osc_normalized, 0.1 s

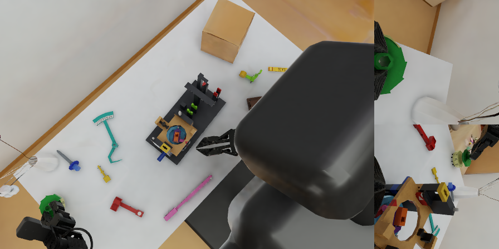R 182 17 140, 56 72 -42, 79 -61 1, 3. L 400 536 98, 68 21 -71, 27 -96 -2, 22. Camera 140 119 1049, 14 -14 -98, -70 -71 0

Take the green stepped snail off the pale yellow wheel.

[0.000, 0.000, 0.000, 0.000, 0.000, 0.000, 0.92, -0.069, -0.115, 0.016, 0.018, -0.002, 0.183, 0.90]
